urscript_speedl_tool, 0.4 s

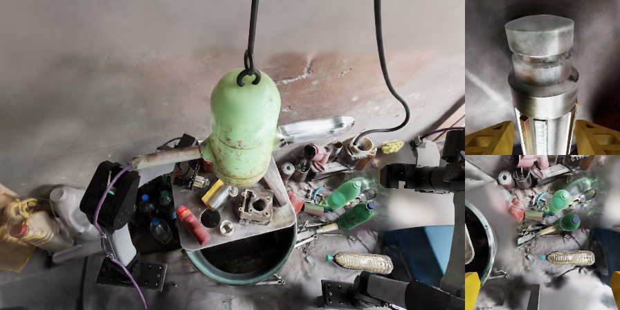R 482 633 328, 3 89 46, 100 0 -7, 93. L -133 912 458, 16 97 17, 25 -21 95, 40. Camera 947, 2 85 53, 100 -2 0

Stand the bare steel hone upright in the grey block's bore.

speedl(in_tool([0.000, 0.000, 0.000, 0.00, 0.00, 0.00]), a=5) # right
rq_move(0) # right
speedl(in_tool([0.001, 0.000, 0.002, 0.00, 0.00, 0.00]), a=5) # left
rq_move(103) # left
